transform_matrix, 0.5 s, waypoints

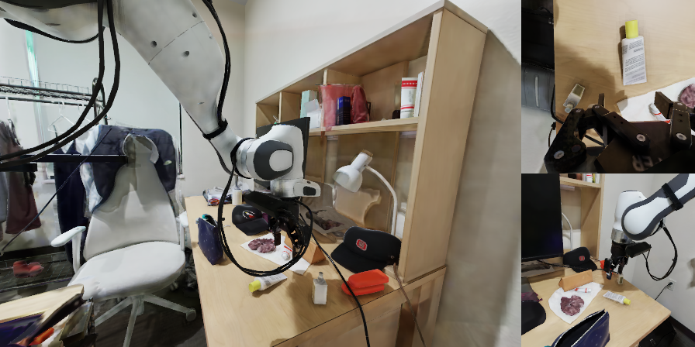R 636 -23 101, 6 0 -100, -2 100 0, 76. Camera 292 -400 394, 54 83 -14, 84 -55 3
matrix: -0.998 -0.021 0.057 0.636 -0.021 1.000 -0.003 -0.023 -0.057 -0.004 -0.998 0.101; gripper: 0.076

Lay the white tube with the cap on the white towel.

matrix: -0.990 -0.143 0.013 0.594 -0.143 0.990 0.003 -0.007 -0.013 0.001 -1.000 0.074; gripper: 0.075
